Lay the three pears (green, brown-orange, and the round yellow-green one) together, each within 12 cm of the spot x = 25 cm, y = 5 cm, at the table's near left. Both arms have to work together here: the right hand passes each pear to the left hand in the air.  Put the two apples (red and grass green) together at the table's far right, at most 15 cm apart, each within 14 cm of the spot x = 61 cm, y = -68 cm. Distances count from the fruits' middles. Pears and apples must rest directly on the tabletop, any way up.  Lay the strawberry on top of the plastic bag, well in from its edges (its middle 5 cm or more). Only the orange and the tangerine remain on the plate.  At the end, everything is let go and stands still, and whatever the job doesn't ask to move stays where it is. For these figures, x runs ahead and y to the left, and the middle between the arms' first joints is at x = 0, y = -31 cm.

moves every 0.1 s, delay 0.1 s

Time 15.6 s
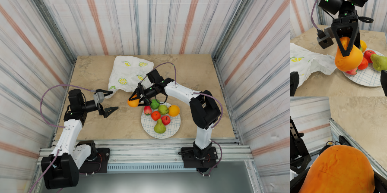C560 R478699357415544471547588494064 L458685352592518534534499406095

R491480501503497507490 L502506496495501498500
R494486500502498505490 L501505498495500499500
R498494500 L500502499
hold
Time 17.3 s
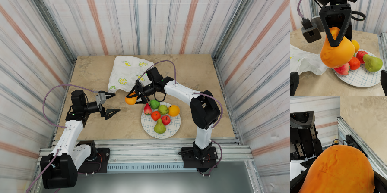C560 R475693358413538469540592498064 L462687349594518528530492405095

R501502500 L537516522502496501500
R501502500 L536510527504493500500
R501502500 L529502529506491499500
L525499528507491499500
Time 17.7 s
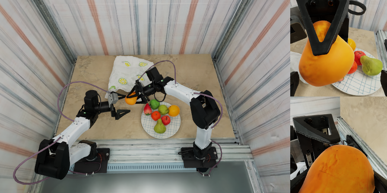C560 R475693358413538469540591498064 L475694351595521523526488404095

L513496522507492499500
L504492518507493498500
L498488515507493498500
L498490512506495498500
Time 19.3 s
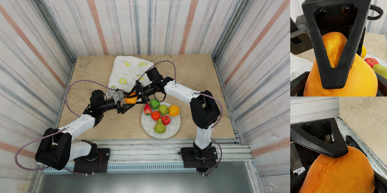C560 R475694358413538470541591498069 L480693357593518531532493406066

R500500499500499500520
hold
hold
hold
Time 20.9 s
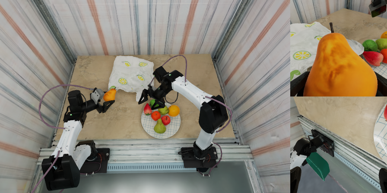C560 R498698349439574472578563499095 L447692361573535558563496423065

R545529467510507458500 L440536495474481520490
R545527470514507460500 L438539495472481520490
R545524473517507462500 L437538494470483520490
R544522476519507465500 L436536493469485520490
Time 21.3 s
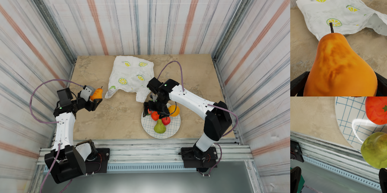C560 R507707336471593479595530505095 L426698365549559564581497441065

R539517485519508471500 L437533492467488518490
R535512491517508477500 L439531490467490516490
R527505500513508484500 L453527487470494512490
R520500504510507490500 L465523483474496508490
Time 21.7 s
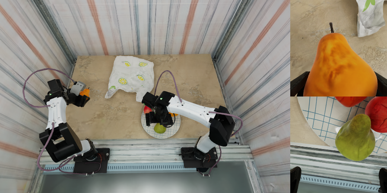C560 R514713328495600492600506507095 L404705369525582551590500456065

R516498505507506493500 L485517480481499504490
R514497503505505495500 L496512479487500501490
R513497502504504495500 L504509480490501498490
R513497501504504496500 L506507483492501497490
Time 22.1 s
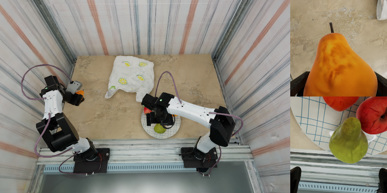C560 R516714329499600497600501504095 L396709369517590541591501458065

R511498500503503496500 L506506485493501497490
R508498499502502497500 L505505486494501497490
R504500500 L505505488495501497490
L504504491496500498490
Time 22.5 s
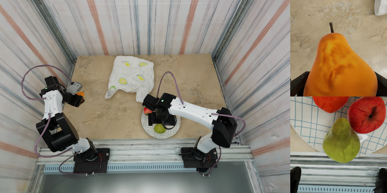C560 R519713330502600500600498501095 L396709367518591538591499458065

L504502495497500498490
L503502497
L501501499
hold
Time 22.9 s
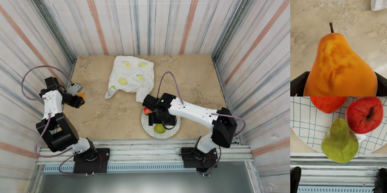C560 R519713330503600500600497501095 L397710365520592535591496458065

hold
hold
R499509499 L500510501
R499517498 L500520501
R498529499 L501537501
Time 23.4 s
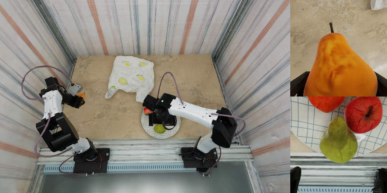C560 R520714329504600499600496501095 L397711365520592535591496458065

R492535502501499503500 L501553500
R488538505502500505500 L500552502
R486539507502500506500 L498544506503500502490
R484536508502500505500 L496533510506500503490
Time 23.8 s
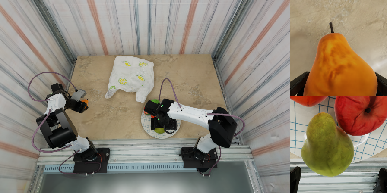C560 R523724327507600498600493502095 L398725362522593530591492458065

R484533508502500505500 L496530509506500503490
R485521508502500505500 L497521506504500502490
R487512507502500505500 L499512505503500502490
R487506506502500504500 L499505504503500502490
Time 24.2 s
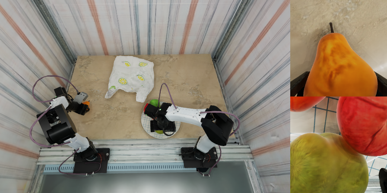C560 R522733327506600498600494501095 L398733364521592532591494458065

R489505505501500503500 L501505502
R491505504 L501505500
R492505504 L501506499
R493504503 L501505498501499500530
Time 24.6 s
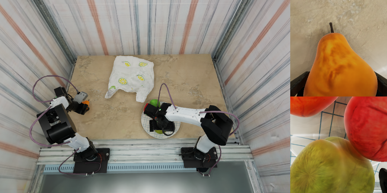C560 R521733328504600499600496501095 L397733365520592534591496458065

R495502502 L500503499501499500530
R496500501 L500501500501500500520
R498499500
hold
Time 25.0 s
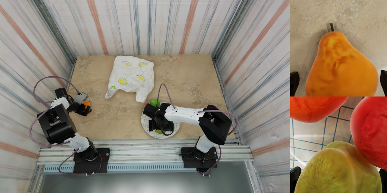C560 R520734329503600500600497501095 L397735364520592535591496458094

hold
R499499499500500501462
R499499500500500501462
R499499500500500501481
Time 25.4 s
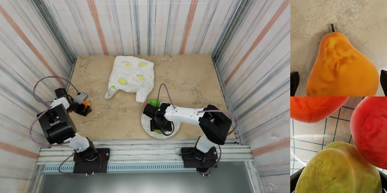C560 R520734329503600500600497501073 L397735364520592535591497458094

R500499500500500500486
R500499500500500500487
R500499500500500500487
L501489499
L500479498
R500489500 L499456497
R500478500 L498435497
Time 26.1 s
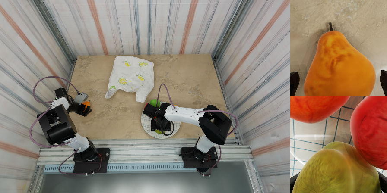C560 R520734329503600500600497501070 L398733364520592534591496458094

R497455502500501502490 L509424496507502495500
R496436502499502505490 L524426489510503489500
R488434507498505515490 L546441481514507480500
R482441510495508523490 L559450481518509475500
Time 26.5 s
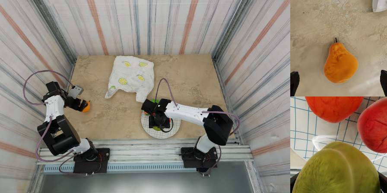C560 R515723331497600502600503501070 L399712364522587543590498457094

R478460514493510529490 L568459483521512471500
R471470517492509533490 L575467483521514468500
R460472520494506538490 L577470484519516466500
R453472524497504542490 L578469487518518466500
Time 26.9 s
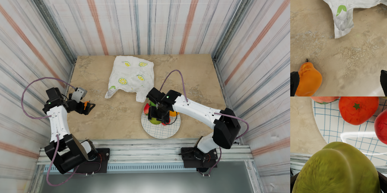C560 R510711336473596497596527489070 L418701357546569556584487446094

R450471525498502544490 L575466490517521467500
R448468527500500546490 L571466490515523468500
R445463530502498547490 L565466491512524470500
R443461532504495548490 L561467491510525471500
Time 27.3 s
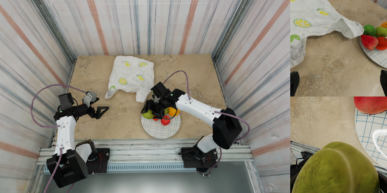C560 R498707343440580495579559482070 L441697352575544550564473428094

R444461533506492546490 L548468493508521477500
R446463532508490544490 L536471495506517482500
R456465527509490537490 L519474499506511489500
R466465521510491532490 L510481501505506493500
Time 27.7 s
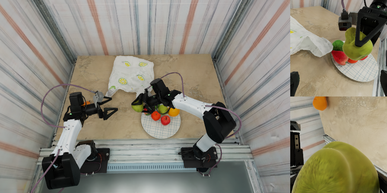C560 R482702352415552493552584484070 L456692350591524534541466416094

R480469513509493523490 L504488501503504495500
R490474509508495516490 L503492500501503497500
R496480506506497511490 L503495499501503498500
R498486506505498508490 L503496500
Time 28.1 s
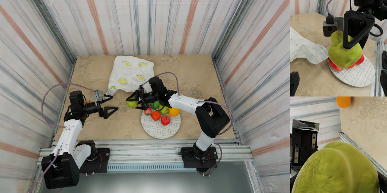C560 R475697355407536490537592489070 L457689350592520533538467414094

R499489506505498507490 L502496500
R500491505504498506490 L501496500
R500493505504499505490 L501497500
R499496502503499503490 L500497501
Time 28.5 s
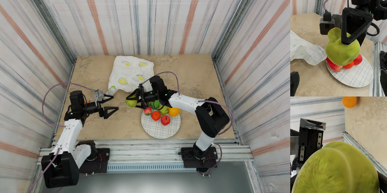C560 R475694356406532490533594492070 L458688350593519531536466413094

L500498501
L500498501
R500502500 L500498501
R501502500 L500498501
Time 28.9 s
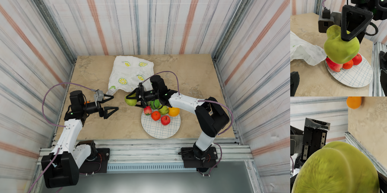C560 R474693357405530490531595494070 L458688350593519531535466413094

R501502500 L500498501
R501502500 L500498501
R501502500 L500498501
R501502500 L500498501
R501502500 L499498501
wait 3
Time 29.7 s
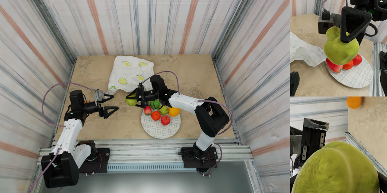C560 R474693357405530490531595494070 L458688350593518531535467413094

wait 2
L505503502
L511504503
L527509508
L538516514498497500500
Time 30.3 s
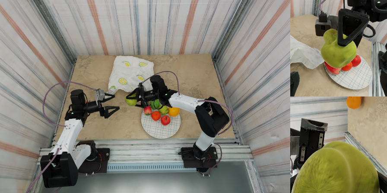C560 R475693357405530490531595494070 L461686350594518528533468411094

L542520519497495500500
L538517525499492500500
L530510526501490499500
L525507524502490499500
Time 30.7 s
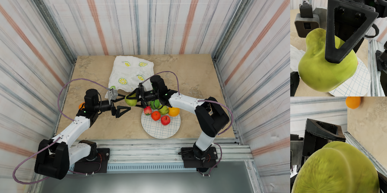C560 R475693357405530490531595494070 L476692352595520523529464411094

L514503518503491499500
L504500514503492499500
L498497511503493499500
L498498508503494499500
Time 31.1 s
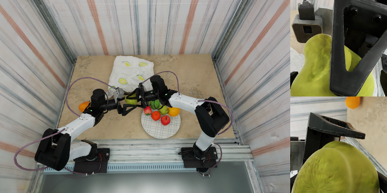C560 R475694357405531490531595494070 L481694356594520526532465412094

L498500506502495500500
L498501505502496500500
L499502503501497500500
L499503501
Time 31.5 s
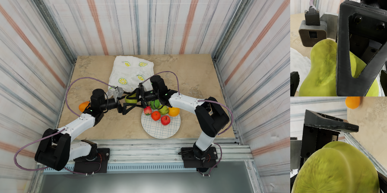C560 R475694357405531490531595494070 L481692357594519530535467412094

L499504499499499500460
L499505498499500500460
L499504499499500500479
L499504499499500501484
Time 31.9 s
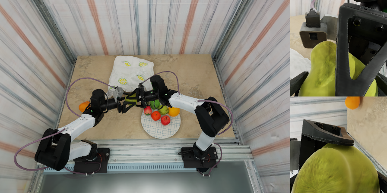C560 R475694357405531490531595494070 L481692357594518531535467412070

L499504500499500501484
L499504500499500501484
R499499499500500500526 L499504500
R499499499500500500526 L499504500
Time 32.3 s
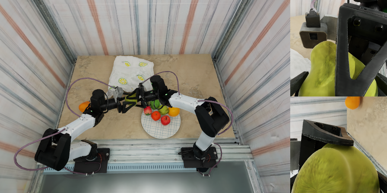C560 R475694357405531490531595494074 L481692357593518531535467412070

R499499499500500500517 L500503500
hold
hold
hold
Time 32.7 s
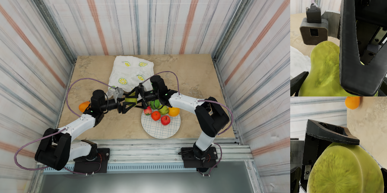C560 R475694357405531490531595494095 L481694357593519531536466413070

R510496501 L500498500
R520493502 L500498500
R537492505506500497500 L492496497
R551489506512499494500 L483494494
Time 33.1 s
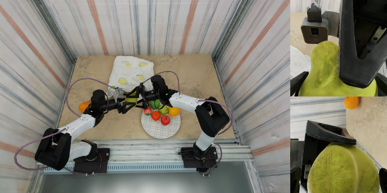C560 R477694358406532491533594493095 L481694357593519531536465413070

R548493504522497489500 L465494489501498502490
R538500501528494484500 L453494483502496504490
R526507500531490480500 L447506482501492511490
R522510504534489478500 L448519483498489517490
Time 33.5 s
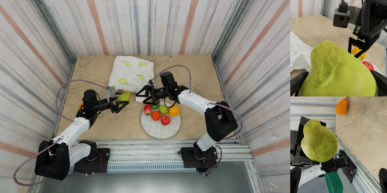C560 R490694361410543496542590510095 L468691358589521541545470416070

R522511507534487476500 L448532486494488523490
R522513508533486474500 L447534490492487527490
R522514508530483473500 L443530494491488530490
R521518507528481472500 L440528495491490533490
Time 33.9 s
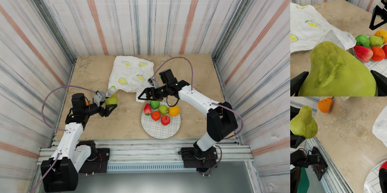C560 R495696363420560502556572542095 L450699356574541554565478427070

R521522506524478471477 L439529494487494532490
R521523503522476470477 L440531493484497531490
R520520503520473470489 L452525491485501525490
R521519502519472470500 L464518490488504519490
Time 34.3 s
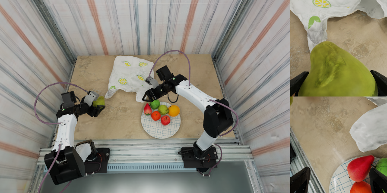C560 R499700365437577505559543568072 L429707357550567554578492438070

R521518502516470471500 L481508491492505512490
R522518501514469471500 L492502493496504506490
R523516501512468471500 L499497495498503503490
R523515500510467471500 L500495497
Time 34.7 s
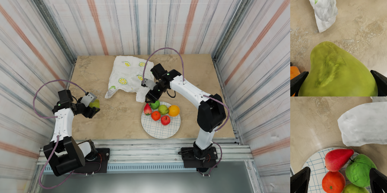C560 R502705367456590505544517588072 L422712356542578546577497436070

R523514500508465472500 L501493499
R524514499506465472500 L501493500
R524513498503465473500 L501494500
R524512497502466473500 L502497499
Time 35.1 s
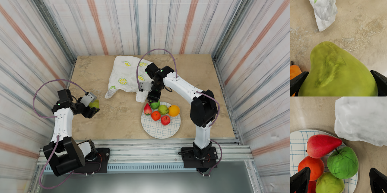C560 R505710369476597504515500599072 L422711355541579546576497435070

R522509496500471477500 L502498499
R521507495499476479500 L501498500
R517503494498484485500 L501498501
R514501494498490489500 L501498501
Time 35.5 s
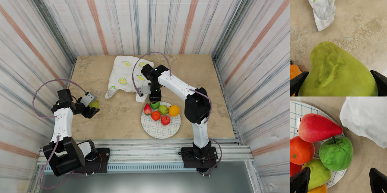C560 R508713370492600503489496599072 L422711355542579545576497435070

R512500493497494492500
R510500494497496493500
R509500494497497493500
R508500494497498494500
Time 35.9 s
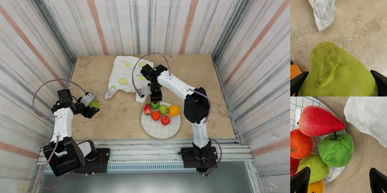C560 R509713370495600502483497598072 L422711355542579545576497435070

R507500494497499495500
R505501494498499496500
R503500496
R501500498
